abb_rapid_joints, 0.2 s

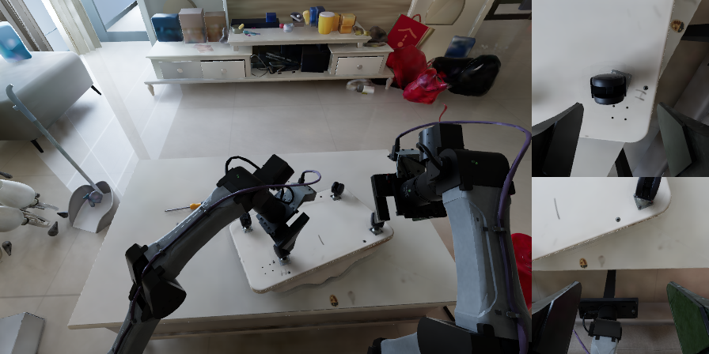R joints -11 86 109 -87 -4 -10, 273 -357 296, 44 -1 -90, -1 -100 1, 87. L joints -48 132 143 -75 19 8, 295 -94 188, 4 -52 -85, -87 -43 23, 76. Camera -47 -39 800, 68 -2 -73, -5 -100 -1
T_ROB_R: MoveAbsJ [-11.2,86.0,109.2,-87.4,-4.2,-10.0], vmax, fine, tool0;
T_ROB_R: g_MoveTo 87.0;
T_ROB_L: MoveAbsJ [-48.3,132.2,142.7,-74.8,18.8,7.7], vmax, fine, tool0;
T_ROB_L: g_MoveTo 75.8;

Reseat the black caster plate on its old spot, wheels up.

T_ROB_L: MoveAbsJ [-48.3,132.2,143.1,-75.1,19.7,7.8], vmax, fine, tool0;
T_ROB_L: g_MoveTo 76.4;
